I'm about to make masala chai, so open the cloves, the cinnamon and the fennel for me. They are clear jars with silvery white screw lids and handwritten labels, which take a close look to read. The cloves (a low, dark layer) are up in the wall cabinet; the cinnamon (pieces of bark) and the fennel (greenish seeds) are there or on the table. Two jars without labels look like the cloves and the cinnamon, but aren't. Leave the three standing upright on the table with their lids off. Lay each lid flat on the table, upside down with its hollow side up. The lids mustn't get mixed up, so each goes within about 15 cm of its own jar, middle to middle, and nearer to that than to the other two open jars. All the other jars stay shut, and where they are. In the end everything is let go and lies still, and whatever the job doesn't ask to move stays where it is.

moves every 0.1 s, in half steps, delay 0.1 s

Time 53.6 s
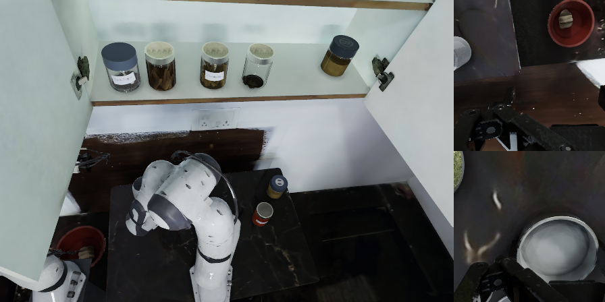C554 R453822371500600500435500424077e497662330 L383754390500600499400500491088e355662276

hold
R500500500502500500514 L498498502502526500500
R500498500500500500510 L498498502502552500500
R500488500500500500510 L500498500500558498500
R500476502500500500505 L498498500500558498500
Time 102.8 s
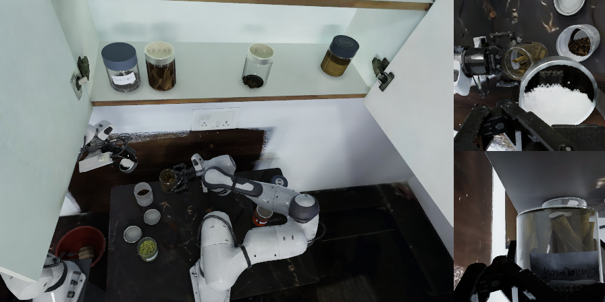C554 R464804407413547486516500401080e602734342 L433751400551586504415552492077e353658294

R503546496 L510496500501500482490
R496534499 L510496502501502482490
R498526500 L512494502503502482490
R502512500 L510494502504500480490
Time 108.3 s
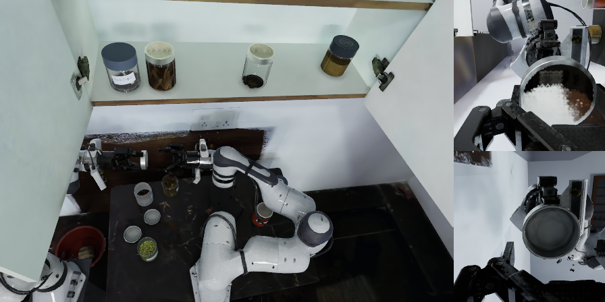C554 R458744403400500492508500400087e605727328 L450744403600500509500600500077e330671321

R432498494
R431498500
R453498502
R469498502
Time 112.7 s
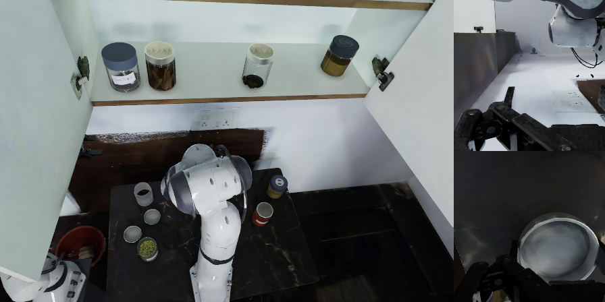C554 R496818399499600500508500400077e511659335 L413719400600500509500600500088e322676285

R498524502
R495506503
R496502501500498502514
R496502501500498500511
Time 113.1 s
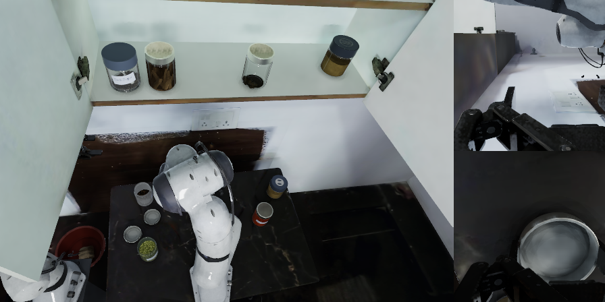C554 R496822399500600501508501400077e502662338 L413719400600500509500600500088e322676285

R498490502500500500511
R498478502500500500505
R496452497
R497436495
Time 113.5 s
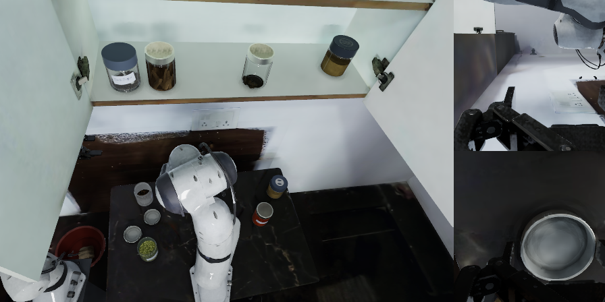C554 R496819400500600501508501400088e506661337 L413719400600500509500600500088e322676284

R499426494e703478470
R503418496e705492458
R508434499e653500463
R511432504505502495500e626506454
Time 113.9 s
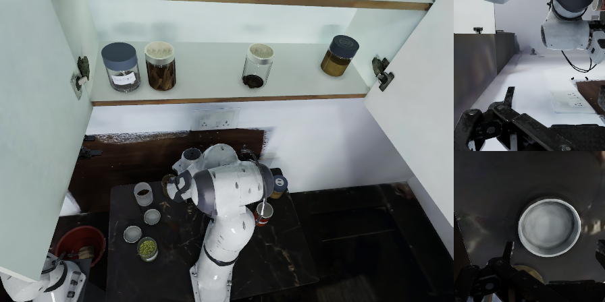C554 R494809399498600499509499400088e529658332 L413719400600500509500600500088e322676284

R508444503
R494460499
R496476501
R500478500
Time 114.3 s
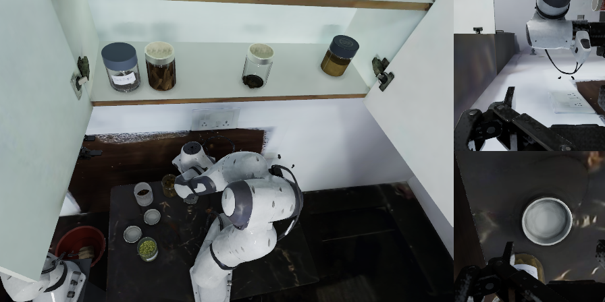C554 R495799399500600501508501400088e547659324 L413719400600500509500600500088e322675284

R500480500
R498478500
R500482500
R498484500
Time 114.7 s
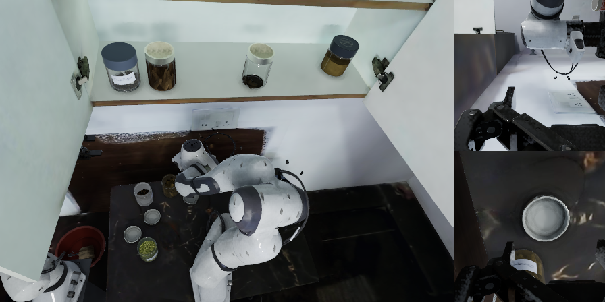C554 R496795399500600501508501400088e551660321 L413719400600500509500600500088e322675284

R498484502
R498484502
R500486500
R500492500
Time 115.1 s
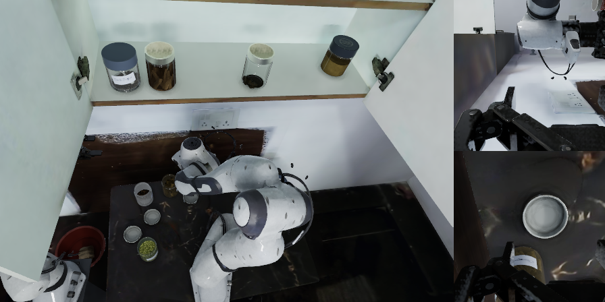C554 R495792399500600501508501400087e553661319 L413719400600500509500600500088e322675284

hold
hold
hold
hold
hold
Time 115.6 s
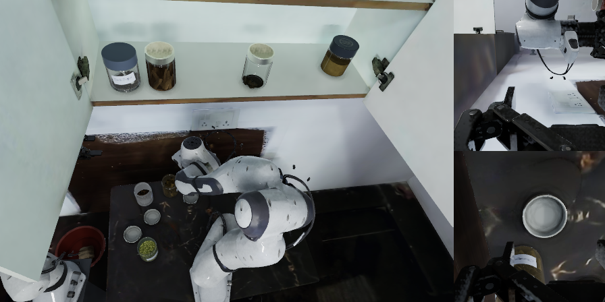C554 R496791399500600501508501400087e554661319 L413719400600500509500600500088e322675284

hold
hold
hold
hold
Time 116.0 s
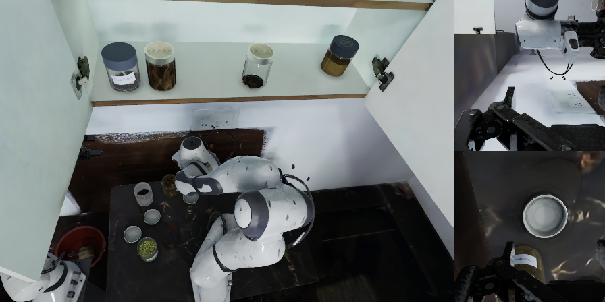C554 R496791399500600501508501400087e554661319 L413719400600500509500600500088e322675284

hold
hold
hold
hold
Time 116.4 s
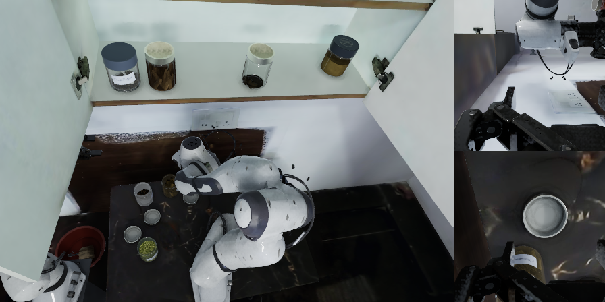C554 R495791399500600501508501400087e554661319 L413719400600500509500600500088e322675284

done
